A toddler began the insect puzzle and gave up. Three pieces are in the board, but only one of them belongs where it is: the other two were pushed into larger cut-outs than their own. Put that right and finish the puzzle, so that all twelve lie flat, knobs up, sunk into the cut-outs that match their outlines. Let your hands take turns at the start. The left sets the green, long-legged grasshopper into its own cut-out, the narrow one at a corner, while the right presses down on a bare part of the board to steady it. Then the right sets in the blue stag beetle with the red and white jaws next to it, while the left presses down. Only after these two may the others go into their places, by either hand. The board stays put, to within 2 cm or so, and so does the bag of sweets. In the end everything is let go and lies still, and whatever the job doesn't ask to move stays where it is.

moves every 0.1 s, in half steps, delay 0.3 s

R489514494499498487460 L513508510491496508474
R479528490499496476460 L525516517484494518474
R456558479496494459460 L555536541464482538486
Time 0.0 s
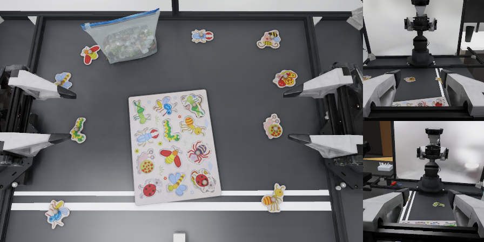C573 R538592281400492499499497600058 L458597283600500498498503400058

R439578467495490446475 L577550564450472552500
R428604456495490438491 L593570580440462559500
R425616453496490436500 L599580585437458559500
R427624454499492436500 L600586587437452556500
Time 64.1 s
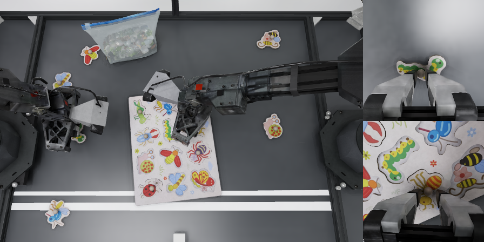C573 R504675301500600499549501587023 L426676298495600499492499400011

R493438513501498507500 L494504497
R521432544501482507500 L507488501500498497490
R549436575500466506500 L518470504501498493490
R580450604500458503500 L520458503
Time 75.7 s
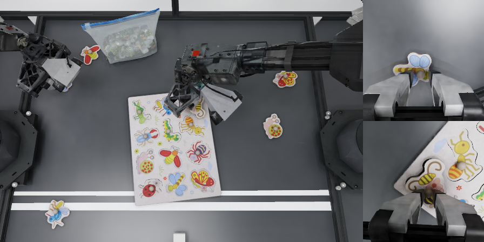C573 R507671314502600498431499427011 L410676333498600498451498413021

R494504503 L497508489496500501490
R493502501 L497506489496498501490
R494504503 L496506490496500501490
R494504503 L497506491
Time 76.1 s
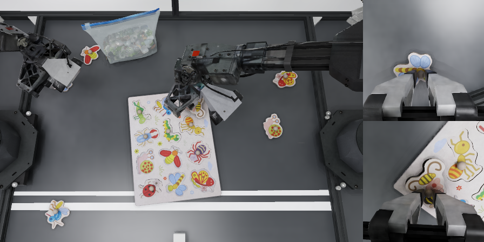C573 R507671314502600498431499427011 L411676333499600499451498413011

R494504503 L499506490
R493502504 L497506491
R494504503 L496508490
R494504503 L497506491
R494504503 L497506491
R496504501 L497506491
R493502501 L497506491
R494504503 L497506491
R494504503 L497506491
R494504503 L497506491
R494504503 L497506491
R493504501 L497506491
R494504503 L497506491
R494508506 L497506491
R493512510 L497506491
R491514511 L497506491
R490514510 L497506491
R493516504 L497506491
R496520501499498499490 L497506491
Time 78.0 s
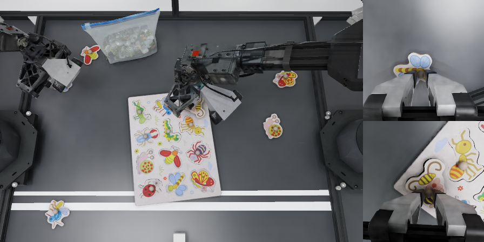C573 R507672315502600498431499428011 L411676333499600499451498413011

R499520501 L497506491
R501516499 L499506493
R501516501 L497506491
R501514499 L497506491
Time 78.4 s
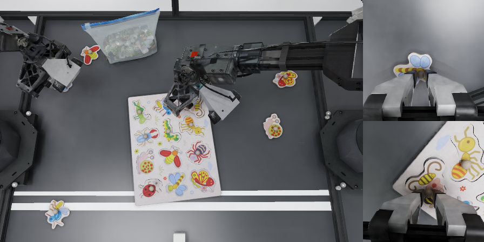C573 R507674316501600497431499427011 L411676333499600499451498413011

R501516499 L497506491
R501514501 L497506491
R501514499 L497506491
R503514500 L497506491
R501514499 L497506491
R501514501 L497506491
R500514500 L497506491
R503514500 L497506491
R503514500 L497506491
R503516500 L497506491
R501512501 L497506491
R501514499 L497506491
R491492503501500501490 L497506491
R483472508504500507490 L497506491
R483470506504500507490 L497506491
R487470504503500506490 L497506491
R493484501501500504490 L497506491
R501500499500500500490 L497506491
R501502499 L497506491
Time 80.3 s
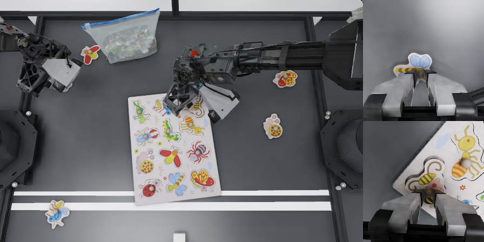C573 R506674316501600498432499427011 L411676333499600499451498413011

R501506499 L497506491
R503510500500500497490 L497506491
R506514497 L497506491
R507514499 L497506491
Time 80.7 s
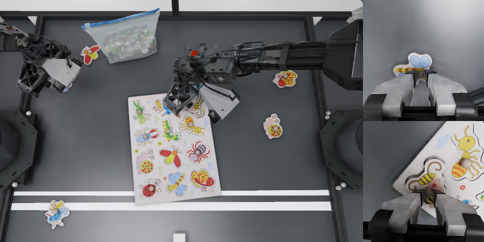C573 R506674316501600498432499427011 L411676333499600499451498413011

R506516497499500496490 L497506491
R507514499 L497506491
R507516496 L497506491
R507514496 L497506491
R507516496 L497506491
R507516496 L497506491
R507516499 L497506491
R507516496 L497506491
R507514496 L497506491
R507516496 L497506491
R507514499 L497506491
R509516497 L497506491
R506514497 L497506491
R506512497 L497506491
R507514499 L497506491
R496492499501500501490 L497506491
R484472504503500506490 L497506491
R489470500503500506490 L497506491
R490470499503500506490 L497506491
R497484497501500504490 L497506491
R507498499500500500490 L496508490
R506500500 L497506491
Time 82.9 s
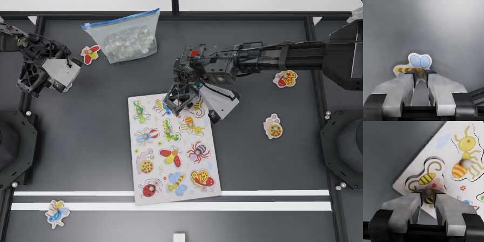C573 R506674316501600498431499427011 L411676333499600499450498413011

R501500499 L497506491
R501502499500500500490 L497506491
R503506497 L497506491
R503506497500500497490 L499506493
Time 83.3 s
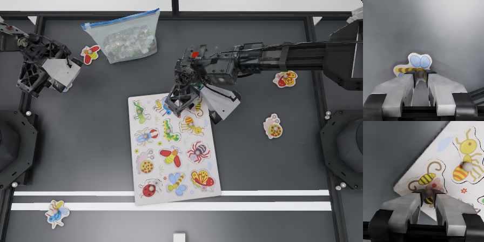C573 R507675316501600498431499427011 L411676333499600499450498413011

R503508500 L497506491
R503508497 L497506491
R503506497 L497506491
R503508497 L497506491
R501508499 L497506491
R504508499 L497506491
R503508497 L497506491
R503508497 L497506491
R504506499 L496506490
R504508499 L497506491
R503508497 L497506491
R503508497 L497506491
R506508497 L497506491
R503508497 L497506491
R504506499 L497506491
R504508499 L497506491
R496496501501500501514 L504490501501498499490
R489482503501500504508 L510472513506498497490
R489478506501500504512 L514462506
R490478507501500504506 L518454504
R490474507501500504510 L547452473503502497490
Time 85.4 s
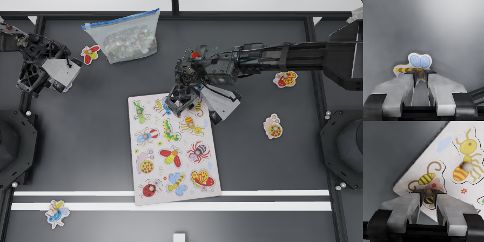C573 R507675315501600497431499427016 L410675333498600498451498413011

R487468504503500506507 L570452448
R490452501503500506500 L598458423501504499490
R494438500503502506500 L612466412500506500490
R523434486503538506500 L621468409501506499490
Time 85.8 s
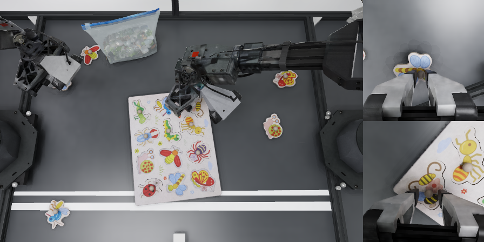C573 R508675316502600497431499427029 L414669330498600499452498412011

R550436473504576504500 L622472407501506499490
R585448458504604501500 L625472407501504496490
R606462443504614499500 L626474409501504496490
R612470437503616500500 L628476407501504496490
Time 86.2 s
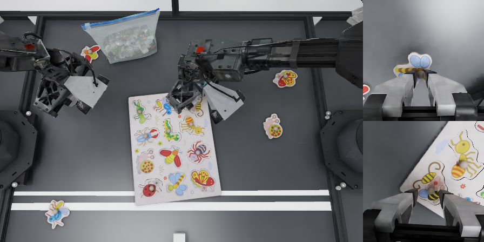C573 R511669314502600497421500439031 L432664314497600499450497413011

R612476437503618500500 L629476406500504494490
R608482441504620501500 L628480405500504494490
R602490444504618501500 L629480403501504493490
R591498452503618503500 L628482402501504493490
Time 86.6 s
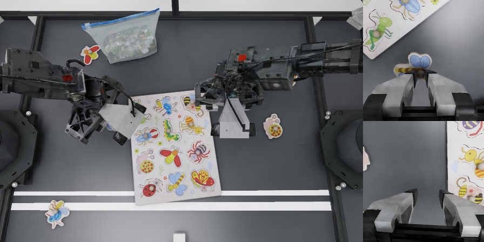C573 R529663305503600497401503510031 L453661298497600500448498414011

R582504461501618501500 L629482400501504493490
R567510471501612501500 L619486407499504493490
R552514476501604501500 L612488412499504493490
R538520485501586501500 L594498424500504492490
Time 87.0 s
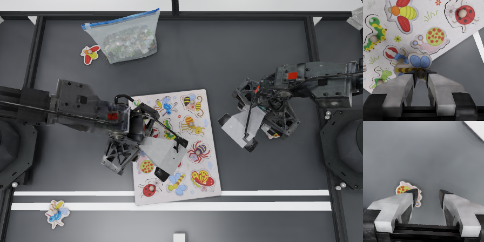C573 R546662297501600498438502579031 L474660281497600501447499415011

R528524492500574500500 L577506430500504492490
R520534500499542501500 L547516448499502493490
R517544506499516501500 L523524466499500493490
R514540509 L511518480499500493490
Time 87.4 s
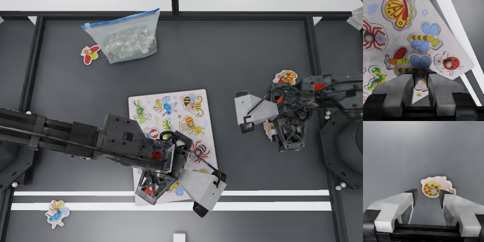C573 R555665294501600498498502600031 L490662267497600501444499417011

R511534506 L509508486500500492490
R506520503 L506500492499500493490
R504512501 L506492492
R503508500 L506488494
